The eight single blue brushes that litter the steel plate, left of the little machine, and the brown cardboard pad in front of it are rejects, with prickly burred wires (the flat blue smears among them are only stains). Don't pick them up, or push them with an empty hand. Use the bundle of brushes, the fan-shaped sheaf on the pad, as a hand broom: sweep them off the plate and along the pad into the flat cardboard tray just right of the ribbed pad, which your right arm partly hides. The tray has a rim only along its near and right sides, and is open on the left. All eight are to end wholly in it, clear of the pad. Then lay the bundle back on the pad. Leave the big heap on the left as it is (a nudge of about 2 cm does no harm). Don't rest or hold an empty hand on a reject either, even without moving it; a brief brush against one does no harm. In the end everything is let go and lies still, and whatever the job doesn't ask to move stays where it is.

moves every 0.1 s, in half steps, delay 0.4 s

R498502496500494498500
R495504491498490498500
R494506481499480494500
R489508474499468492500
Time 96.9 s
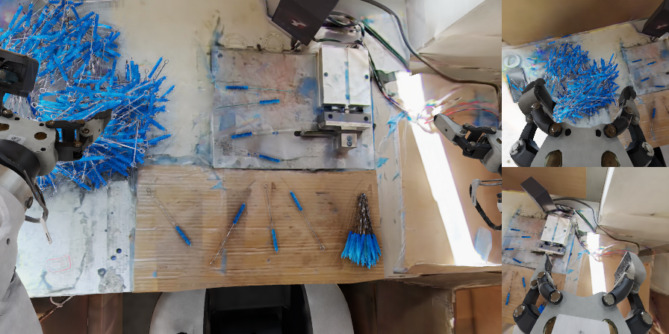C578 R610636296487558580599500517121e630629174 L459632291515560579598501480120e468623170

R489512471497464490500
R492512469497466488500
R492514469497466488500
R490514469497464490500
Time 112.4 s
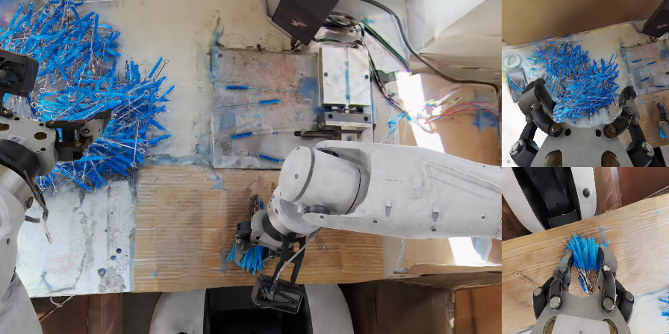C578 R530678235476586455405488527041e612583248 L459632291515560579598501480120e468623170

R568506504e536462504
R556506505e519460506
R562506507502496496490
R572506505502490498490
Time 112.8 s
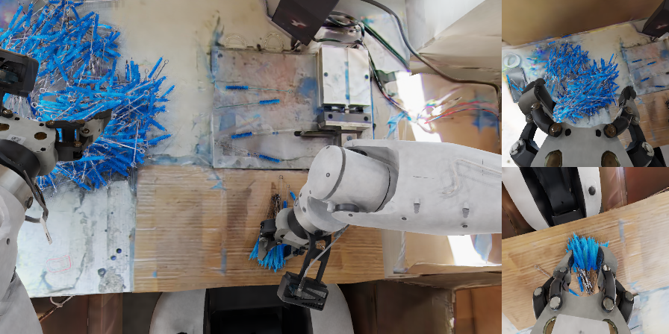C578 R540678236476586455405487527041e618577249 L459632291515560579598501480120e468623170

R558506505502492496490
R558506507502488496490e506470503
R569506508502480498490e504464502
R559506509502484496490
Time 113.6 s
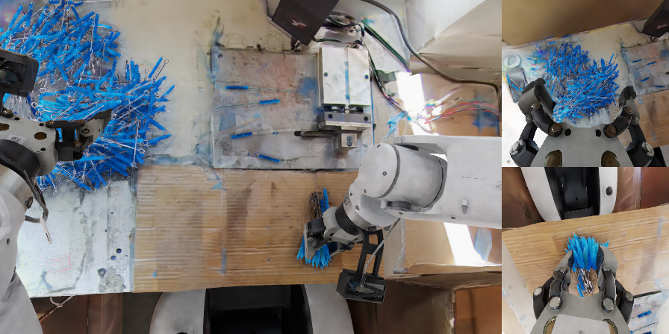C578 R561678237481586453402487515041e626566250 L459632291515560579598501480120e468623170

R569506516
R557506515
R557506515
R569506516
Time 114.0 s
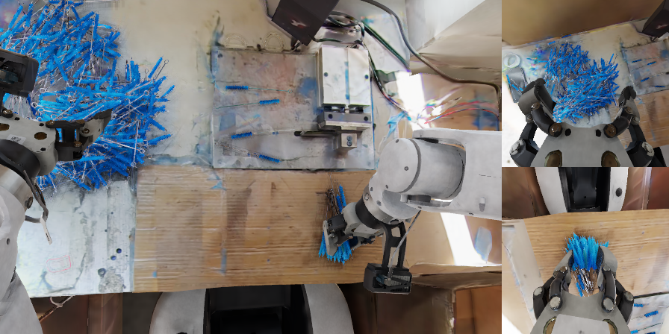C578 R571678239485586452401487507041e629563250 L459632291515560579598501480120e468623170

R557506513
R557506515500506496490
R568506518500508498490
R558506517502508498490
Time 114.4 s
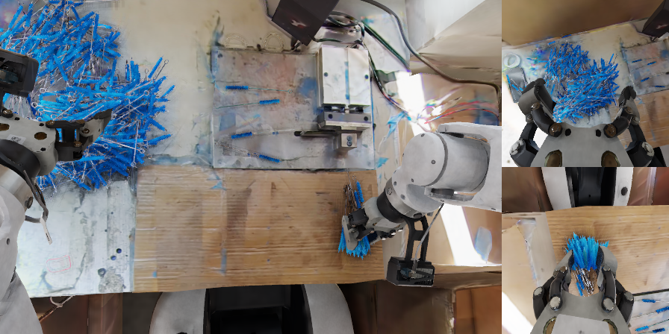C578 R581678241485586452401487507041e634560249 L459632291515560579598501480120e468623170

R559506515502510496490e540500483
R569506514502512498490
R555506513502510498490
R557506513502508496490
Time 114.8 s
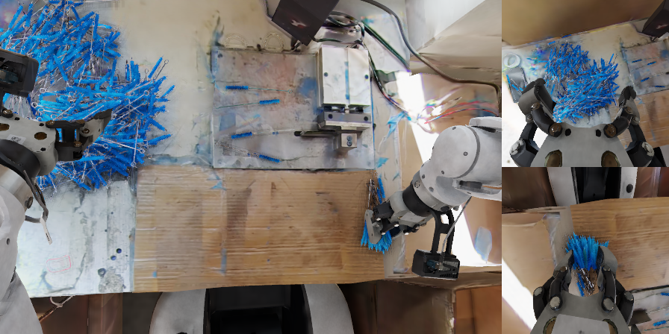C578 R592678244483586452401487511041e640559246 L459632291515560579598501480120e468623170

R571506513502508498490
R559506511502508498490
R559506509500506496490
R571506509500504496490
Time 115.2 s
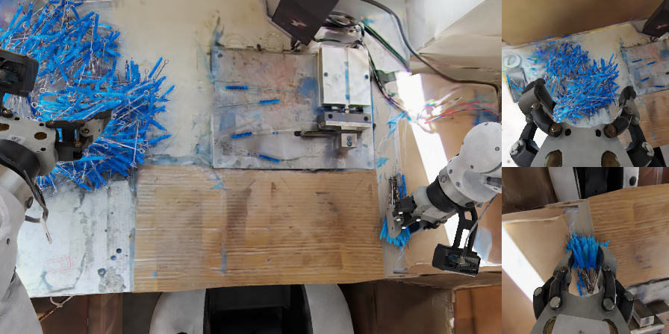C578 R601678246480586453402487517041e648558243 L459632291515560579598501480120e468623170

R560506507
R558506507502504498490
R568506506502504498490
R570506506502506496490
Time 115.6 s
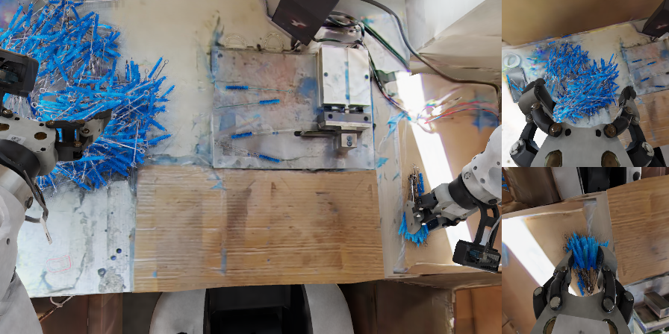C578 R612678247478586454403487521041e652558240 L459632291515560579598501480120e468623170

R552504504
R504494502500510498490
R462482501500516498490
R450480498500512500490
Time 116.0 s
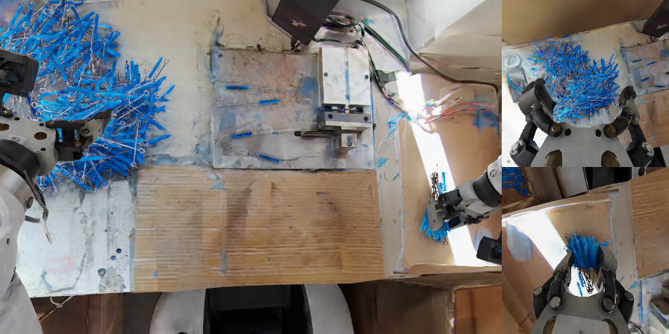C578 R621678248477586455404487524041e656557237 L459632291515560579598501480120e468623170

R438466498502516502490e516488486
R424452499502522500490e521486480
R430440499502522504490
R451438502502518504490
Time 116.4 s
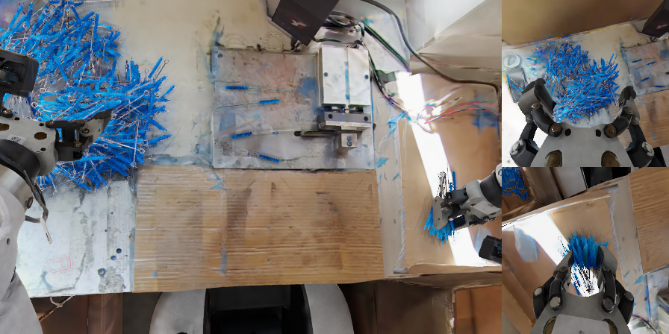C578 R623677249476587456406489531041e658556236 L459632291515560579598501480120e468623170

R480462502502510502490
R490486503
hold
hold
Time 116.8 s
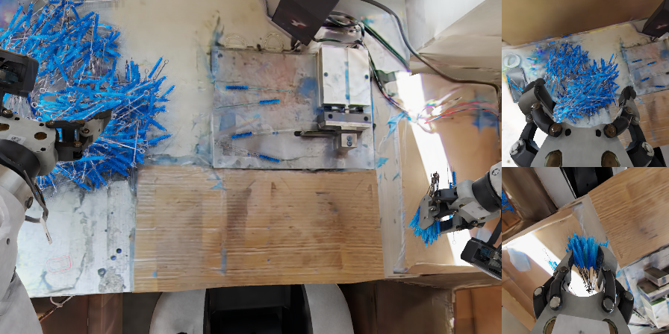C578 R610668248470587461411489544041e662553232 L459632291515560579598501480120e468623170

hold
R485498504500504500490
R469498508500508502490
R446496512500514504490
R434496514500518504490
R430496514500516504490
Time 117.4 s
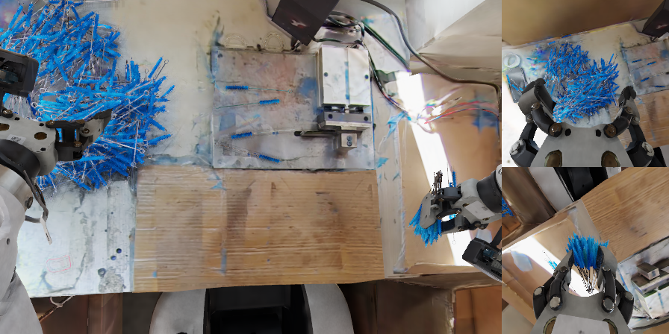C578 R607664249467587463413488548040e663551231 L459632291515560579598501480120e468623170

R430496514500516504490
R428496513500516504490
R428496513500516504490
R455498507500510504490
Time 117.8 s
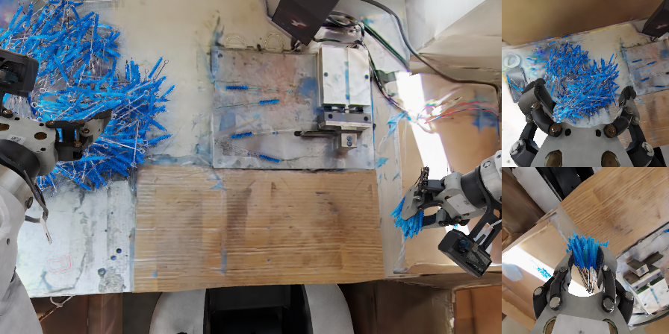C578 R596663252461586467420486558040e662553232 L459632291515560579598501480120e468623170

R455498507500510504490e478498517
R440498515500516504490e471500523
R429496518500516504490
R458498511500510502490
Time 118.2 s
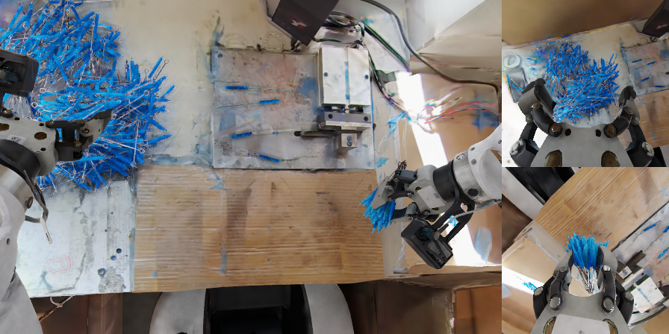C578 R583662255456585472427484567040e658556236 L459632291515560579598501480120e468623170

R456498511500510502490
R442498517500516502490
R425494519501518506490
R456498511502510504490
